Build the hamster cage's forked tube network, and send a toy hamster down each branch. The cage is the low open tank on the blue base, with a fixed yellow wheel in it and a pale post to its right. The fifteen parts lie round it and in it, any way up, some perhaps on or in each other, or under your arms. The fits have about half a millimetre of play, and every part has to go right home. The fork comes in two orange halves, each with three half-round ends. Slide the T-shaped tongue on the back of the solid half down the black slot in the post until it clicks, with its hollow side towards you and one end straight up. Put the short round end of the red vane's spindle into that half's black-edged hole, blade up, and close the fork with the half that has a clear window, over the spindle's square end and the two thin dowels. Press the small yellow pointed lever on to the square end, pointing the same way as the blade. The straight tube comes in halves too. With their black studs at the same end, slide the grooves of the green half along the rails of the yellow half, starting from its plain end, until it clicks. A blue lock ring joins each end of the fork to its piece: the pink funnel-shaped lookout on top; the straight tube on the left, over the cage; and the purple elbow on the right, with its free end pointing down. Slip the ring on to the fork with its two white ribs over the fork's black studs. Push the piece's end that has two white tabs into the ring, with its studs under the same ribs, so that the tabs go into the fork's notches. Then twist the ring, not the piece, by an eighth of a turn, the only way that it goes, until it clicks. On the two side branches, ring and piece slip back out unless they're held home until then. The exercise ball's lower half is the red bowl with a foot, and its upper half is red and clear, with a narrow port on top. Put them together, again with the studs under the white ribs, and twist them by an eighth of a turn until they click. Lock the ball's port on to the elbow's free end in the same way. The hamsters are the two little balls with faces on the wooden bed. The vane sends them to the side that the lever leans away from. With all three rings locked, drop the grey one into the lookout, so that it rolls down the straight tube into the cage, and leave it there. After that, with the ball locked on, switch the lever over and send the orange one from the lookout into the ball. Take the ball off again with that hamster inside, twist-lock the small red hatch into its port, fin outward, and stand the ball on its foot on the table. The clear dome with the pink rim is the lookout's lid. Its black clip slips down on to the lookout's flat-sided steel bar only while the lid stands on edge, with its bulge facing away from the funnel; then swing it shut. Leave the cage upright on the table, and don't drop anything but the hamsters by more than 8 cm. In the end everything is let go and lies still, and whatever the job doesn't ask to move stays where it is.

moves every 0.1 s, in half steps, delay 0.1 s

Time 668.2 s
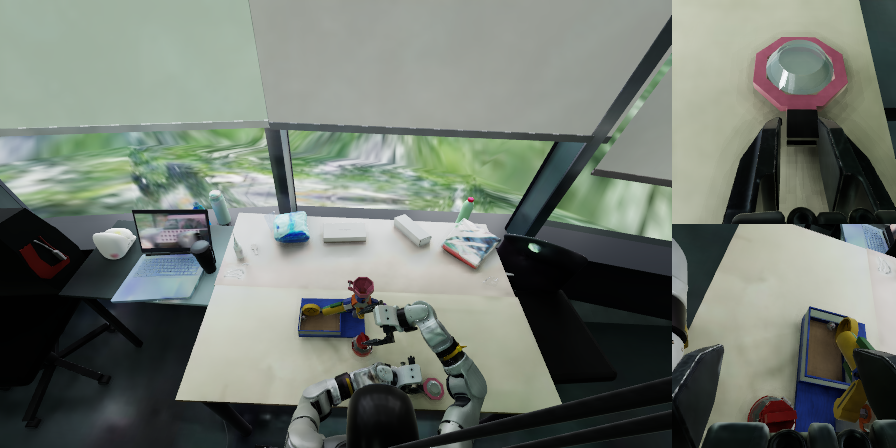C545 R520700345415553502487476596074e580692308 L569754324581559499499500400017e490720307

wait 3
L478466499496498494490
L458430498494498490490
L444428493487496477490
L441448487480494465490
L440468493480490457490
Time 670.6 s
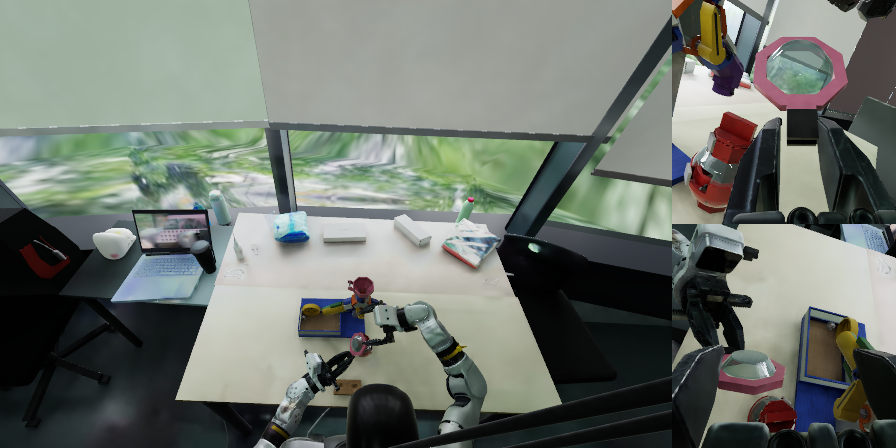C545 R520700345415553502487476596074e580692308 L514719337581478555546465418017e458725270

L455456522506474498490
L473472513504484498490
L486488503500494500490
L496500498
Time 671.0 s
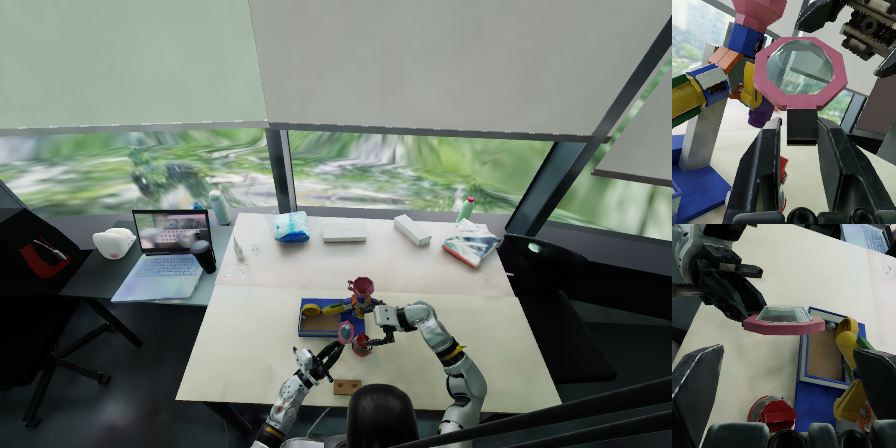C545 R520700345415553502487476596074e580692308 L507712341572475564556467424017e457724269

L498502496
L498504496
L500502496
L500504496
L500504496
L500504496
L500504496
L500504496
L500502496
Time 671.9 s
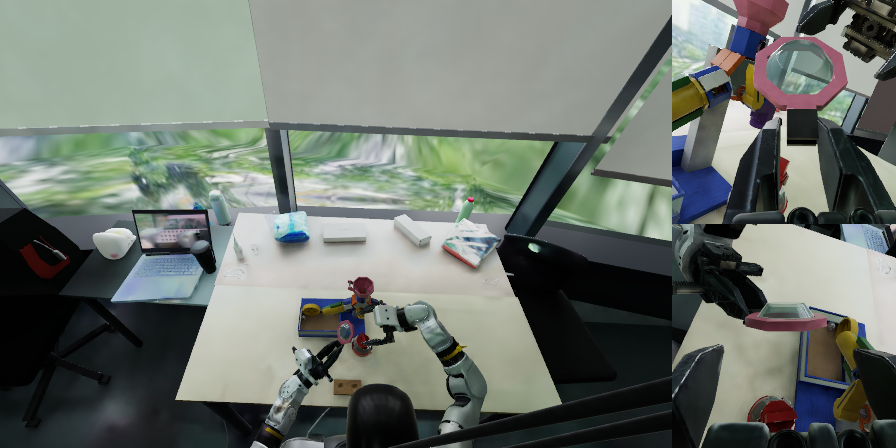C545 R520700345415553502487476596074e580692308 L507712341572475565557467424017e456724268

hold
hold
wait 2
R482512501500502502500
R468522502
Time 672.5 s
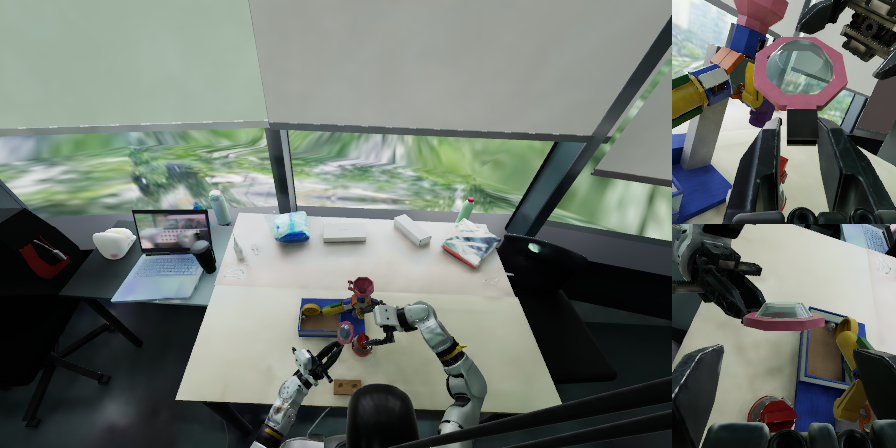C545 R519700345415552502488476596074e580692309 L507712340572475565556467424017e456724268

R462528502500502502500
R478524501
R482520499
R480520499
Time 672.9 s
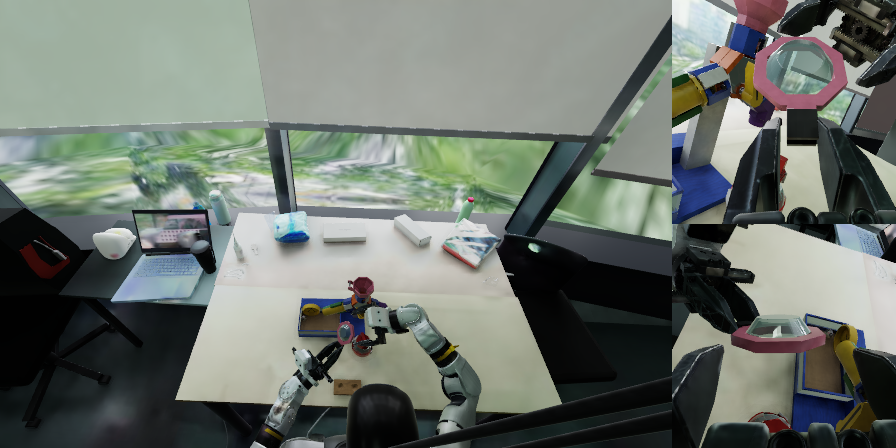C545 R515703346414551504490475596074e578694310 L507712340572475565556467424017e456724268

R480520499
R484518499
R486518499
R484518499
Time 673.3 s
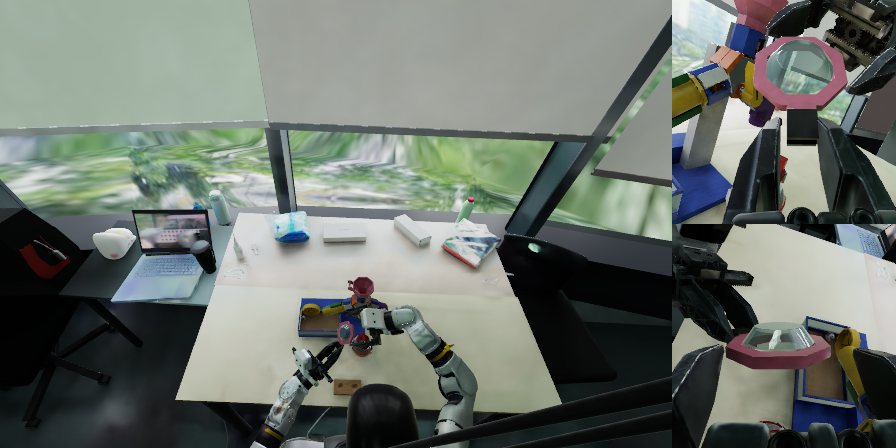C545 R511704346414551504489474596074e576695310 L507712340572475565556467424017e456724268

R488516499
R490514498
R490514498
R492514498
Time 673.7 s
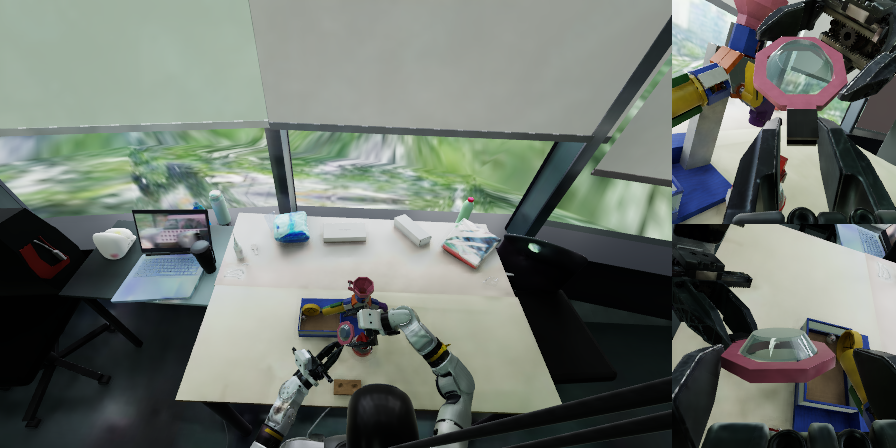C545 R509706346414551504490474596074e575696311 L507712340572475565556467424017e456724268

R496512498
R498510498
R498508498
R498508498
R498508496
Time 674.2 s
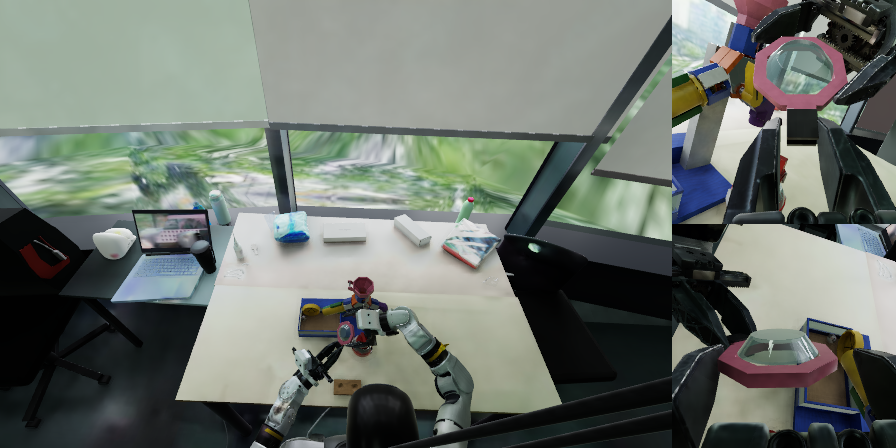C545 R509706346414551504490475596074e575696311 L507712340572475565556467424017e456724268

R496506496
R496506496
R496506496
R498506496
R498506496
R498506496
R498506496
R498506496
R498506496
R498504498
hold
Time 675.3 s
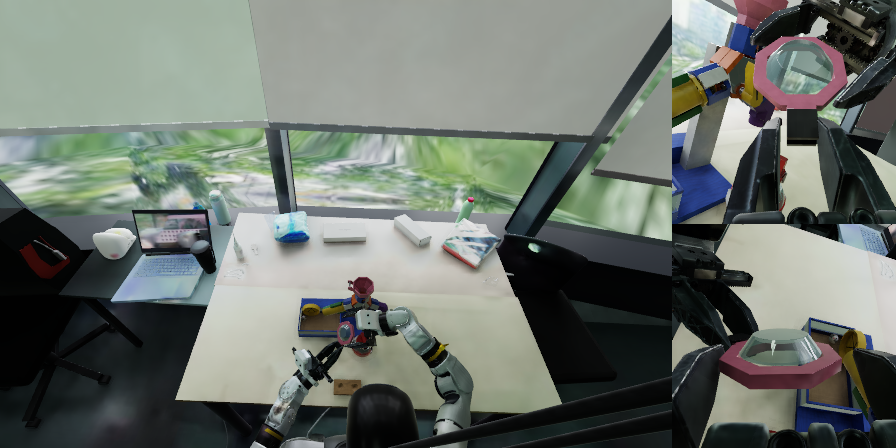C545 R509707346414551504489475596074e574696311 L507712340572475565556467424017e456724268

hold
R498504498
R498506498
R498504498
hold
R498502498500500500460
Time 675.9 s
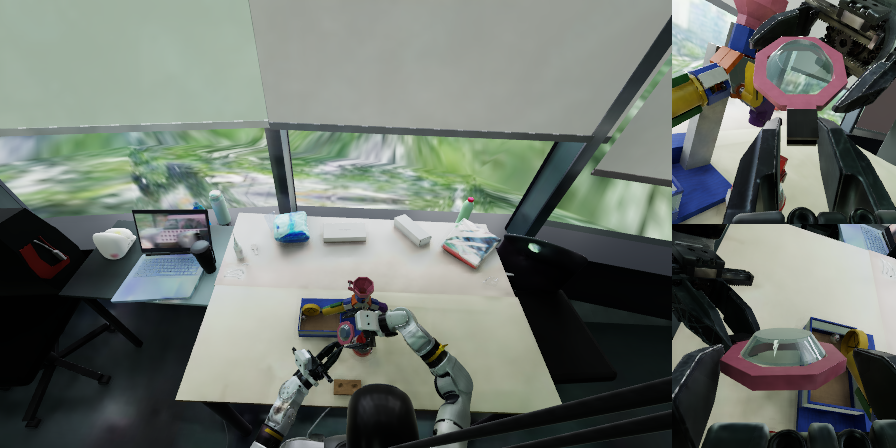C545 R508707346414551504489475596074e574697311 L507712340572475565556466424017e456724268

R500502498500500500460
R500500500502502500460
R500500502502502500460
R500498502502502500460
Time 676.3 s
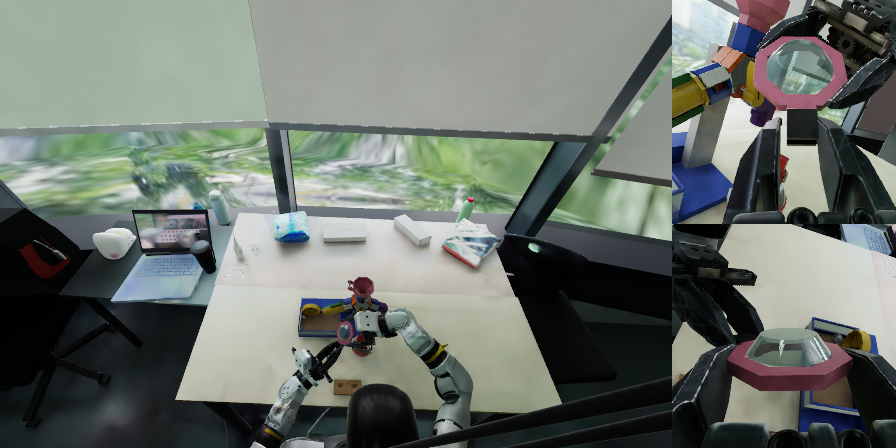C545 R508708345415552503489475596060e574697311 L507712341572476565557466425017e456724268

hold
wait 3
L500500500500500500514
L500500500500500500511
L500500500500500500507
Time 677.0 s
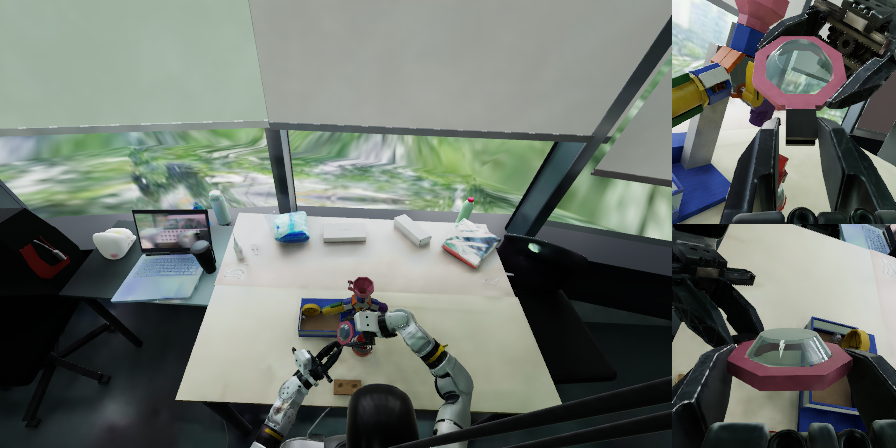C545 R508708346415552505490475596060e575697311 L507712340572475565556466424022e456724268

hold
hold
hold
hold
hold
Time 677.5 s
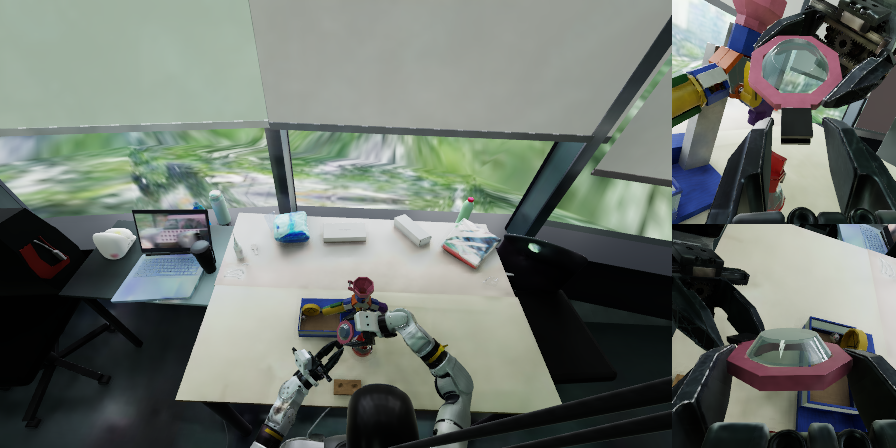C545 R508708346415552505490475596060e575697311 L507712340572475564556466424026e456724268

L490504492
L483506487
L479504483
L485498489
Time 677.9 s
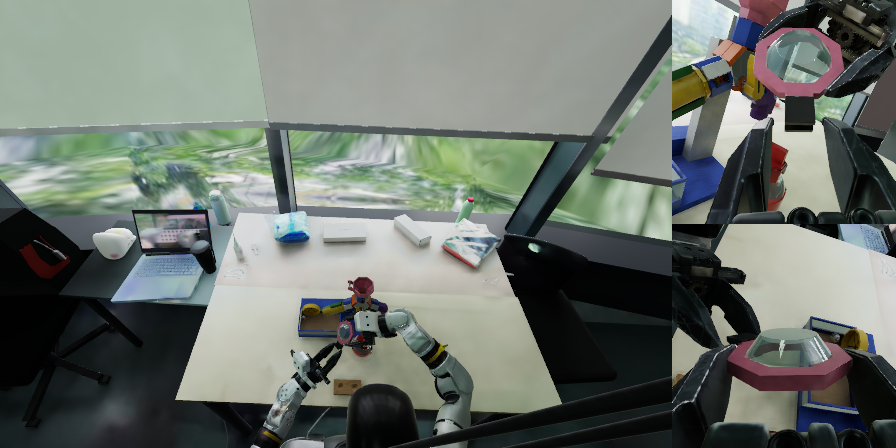C545 R508708346415552505490475596060e575697311 L505714339572477565556466425026e456723266

L488498491
L488498491
L485500489
L485500489
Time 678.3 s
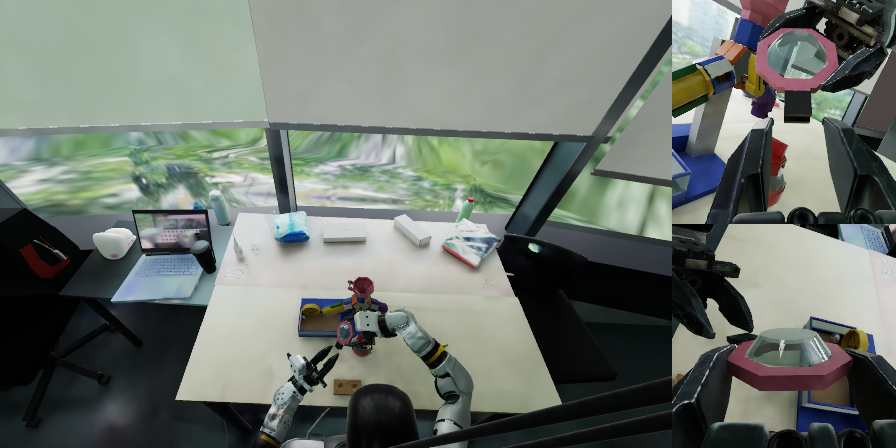C545 R508708346415552504490475596060e575697311 L503714337572476565556466425026e455722264

L485502489
L490500492
L492500496
L494500498
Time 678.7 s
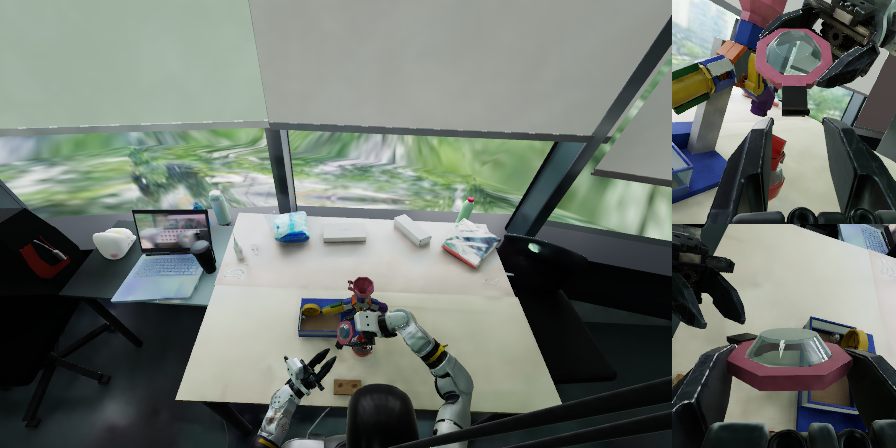C545 R508708346415552505490475596060e575697311 L502714335572476565556466424026e455722262

L496500498
L496500500
hold
hold
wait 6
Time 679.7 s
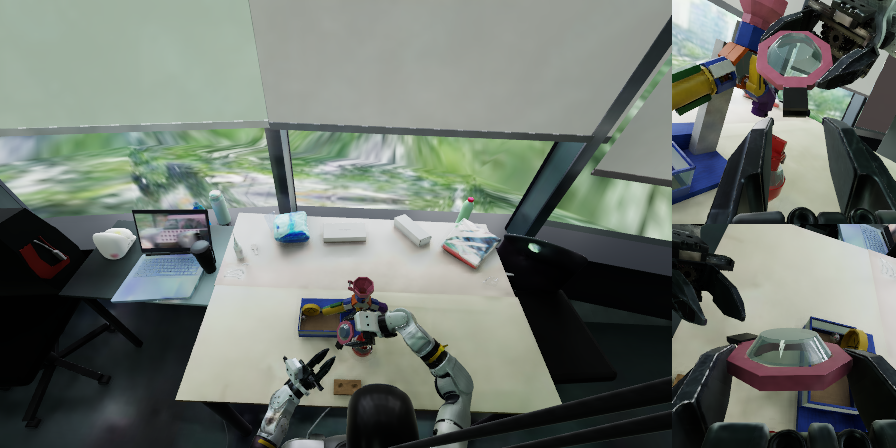C545 R508708346415552505490475596060e575696311 L501714335572475565556466425026e454721262

R504472496504504494490 L498494508508500508540
R510444492510510490490 L499488516515500517540
R509428488511512485490 L499484520519500521529
R512426491513514483490 L499484522521500525510
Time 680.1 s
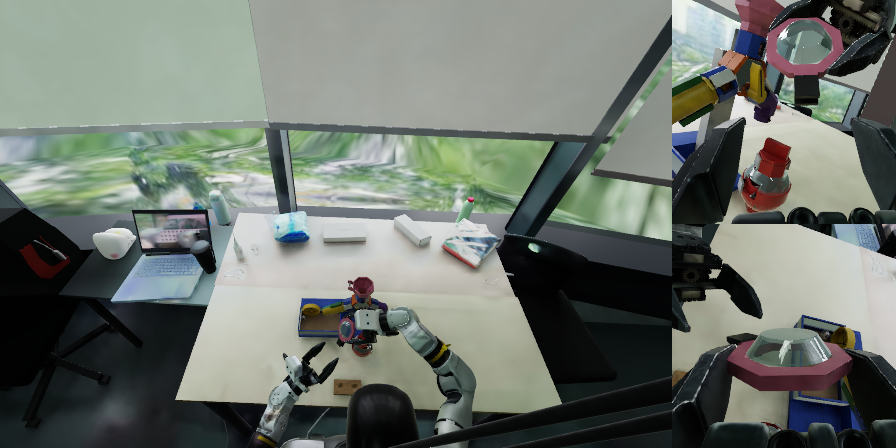C545 R509701345417555510492470595060e575692311 L501712337573475563557473423063e454721264

R516428499513516481490 L499484524523500527500
R516442503511516483490 L499486522521500523500
R519446511511518481490 L497484524523500525500
R523444519513522477490 L497480528525500529500
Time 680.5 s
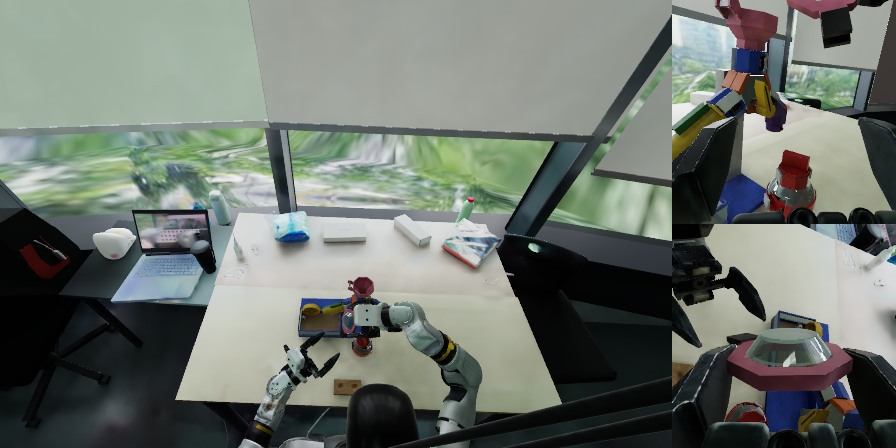C545 R511688345424562522495461592060e575680312 L501709341577477559559491420069e452720270

R521464519509518482490 L497486522519498523500
R528474533509522482490 L497486522519498523500
R528470541515522477490 L495480528523500527500
R533460553521526473490 L496472534532500533500
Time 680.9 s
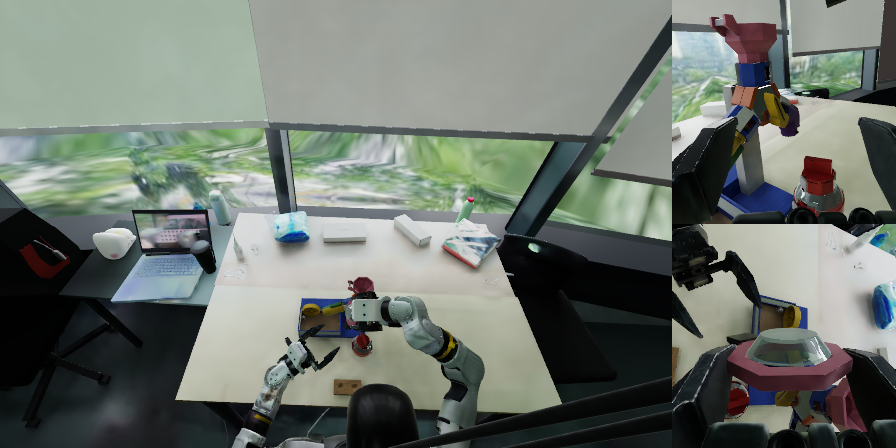C545 R513679347434567534498454589060e572671311 L501706345581481556558510419069e451718275

R533468560521528471490 L494474536532498533500
R533482570521528471490 L494476534532498535500
R536488576521528471490 L494476536532498535500
R538500584521528471490 L494476536530498535500
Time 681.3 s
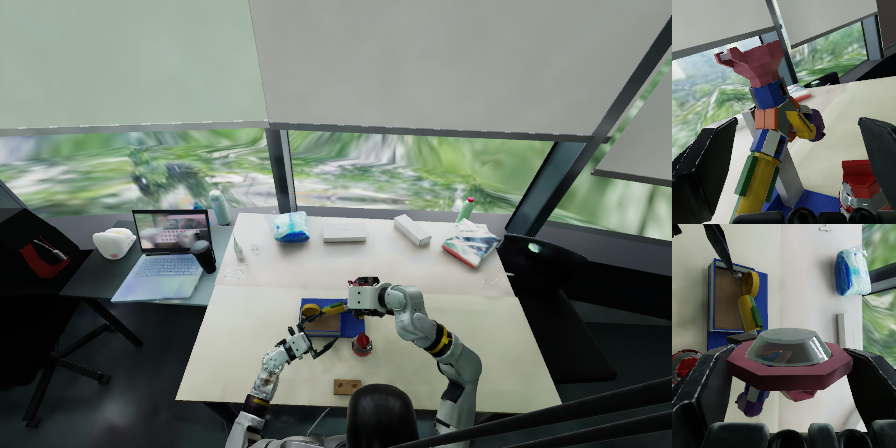C545 R517672357450570551501442581060e567663310 L501701350585487552553537423069e450715283

R538506590521526471490 L494478534528498533500
R531508567515520479490 L493486524519498523500
R531510563515518481490 L495488522519498521500
R527512559515516483490 L495484524519500519500
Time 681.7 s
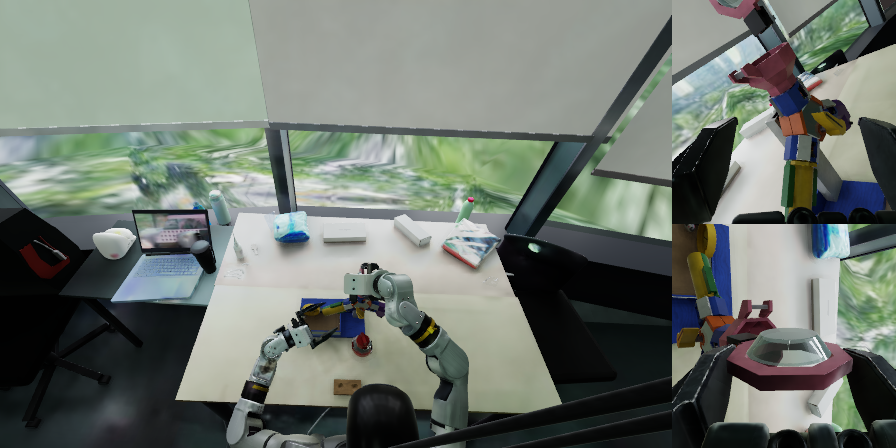C545 R521673369466571562501434575060e560662311 L501697355586494550544556430069e450712289

R523516557513514483490 L495480524521500521500
R524512541510512490490 L495488518513498513500
R521506523506510494490 L495488520515498517500
R517504511504506496490 L495482522519498519500
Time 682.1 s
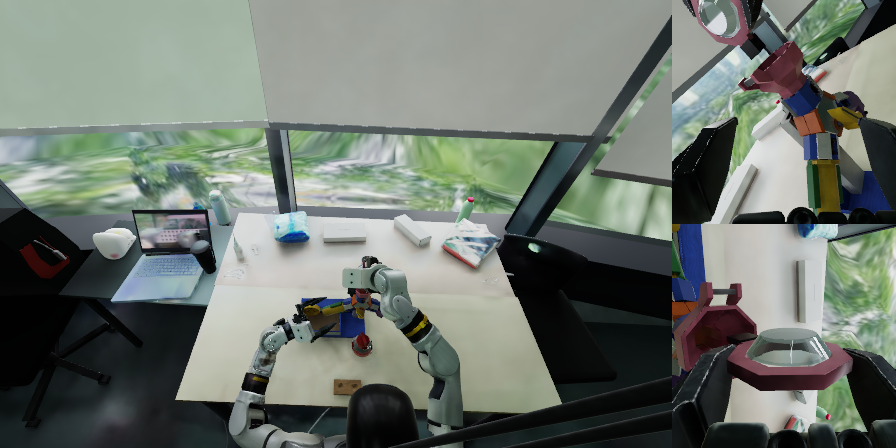C545 R522675376473568568500430571060e557663312 L500695358587498549537567435069e451710293

R512502507502506496490 L495478524521498521500
R510502508502504496490 L495488518513498513500
R512502507502506496490 L495488516511498512500
R510500506502504496490 L495486516511498512500
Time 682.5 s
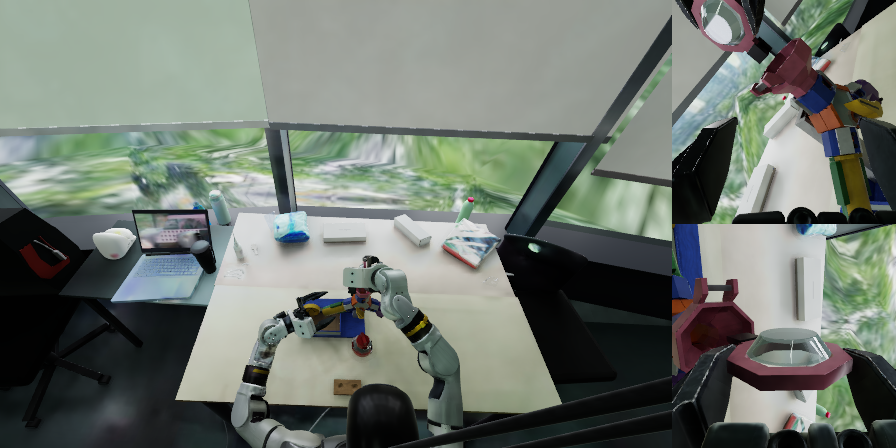C545 R523675377474568568501429571060e557663312 L500693361588503548530576442069e452708297

R510502506502504496490 L497482516515498513500
R510502506502504496490 L495484516515498513500
R510502506502504496490 L495484516515498513500
R510502506502504496490 L497486514510498510500
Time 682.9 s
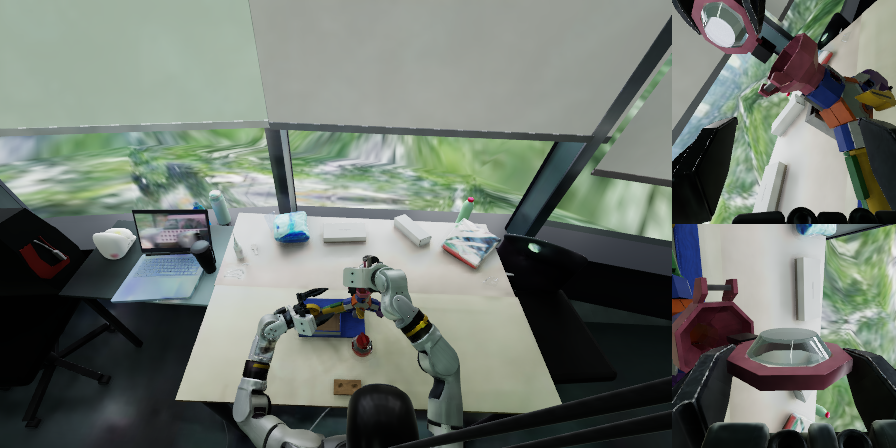C545 R523675377474568568501429571060e557663312 L500692363587506548524582447069e453706299

R510502506502504496490 L496490510506498504500
R508500506 L498492506
R506500504 L498490504
R504500502 L500490504
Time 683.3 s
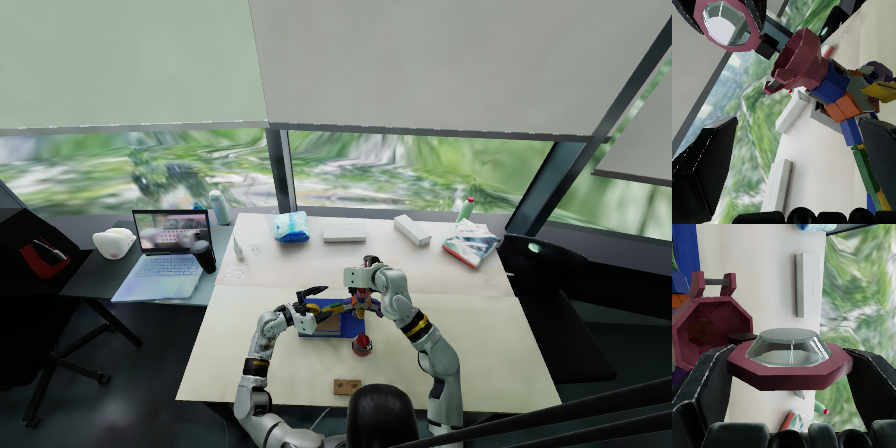C545 R524676377476568569500429570060e557663312 L500691364587507549521584449069e453705301

L500490504
L498490504
L500490504
L500490504
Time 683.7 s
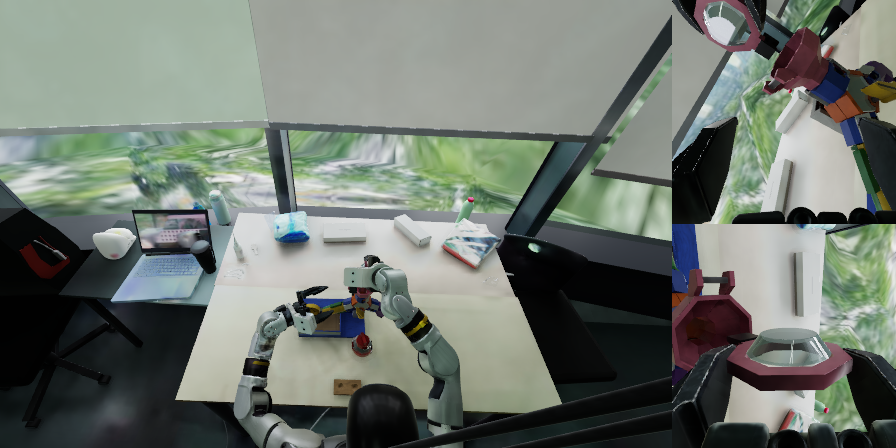C545 R524676377476568569501429570060e557663312 L500691364587507549521584450069e453705301

L498490504
L498490504
L500490504
L500490504
L500490504
L498490504
L500490504
L498490504
L498492504
L498492504
L498492504
L500492504
L500490504
L500490502
L498492502
L498492502
L498492502
R482496495 L498492502
R468492492502500500490 L498492502
R461490490504498500490 L498492502
R476492493 L498492502
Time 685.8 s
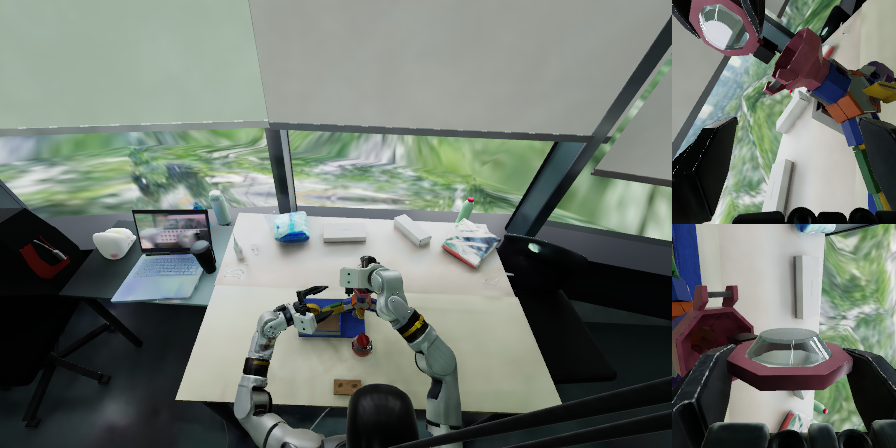C545 R521675376476568569500428570060e555663312 L500691364587507549521584450069e453705301

R480494493 L500494502
R476494493 L500496502
R474494493
R480492495
